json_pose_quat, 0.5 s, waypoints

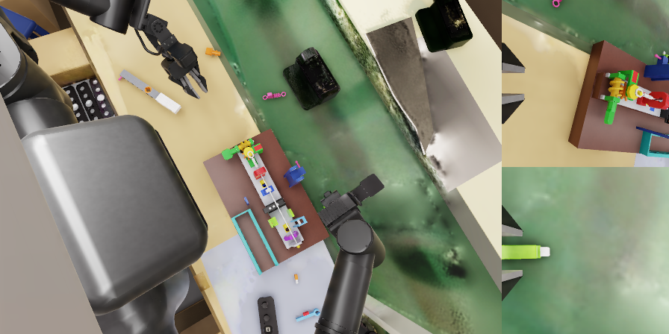R 445 -145 40, 26 3 -97, 13 -99 1, 36. L 238 334 151, 16 -59 -79, -97 -26 0, 22. Camera 192 -67 973, 8 16 -98, 88 -48 0
{"right": {"position": [0.445, -0.145, 0.040], "rotation": [0.006, -0.989, -0.066, -0.129], "gripper": 0.036}, "left": {"position": [0.238, 0.334, 0.151], "rotation": [0.197, 0.751, -0.576, 0.256], "gripper": 0.022}}

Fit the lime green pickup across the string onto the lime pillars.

{"right": {"position": [0.448, -0.144, 0.021], "rotation": [0.006, -0.989, -0.066, -0.131], "gripper": 0.029}}
